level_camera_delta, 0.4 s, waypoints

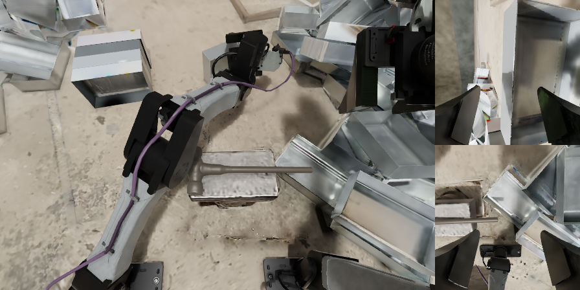R 262 257 202, 0 89 45, 100 0 0, 87. L 63 428 556, 11 24 96, 18 95 -26, 81. Camera 559, 2 90 44, 100 -2 0

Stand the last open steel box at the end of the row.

R500500500 L498504517500502501501
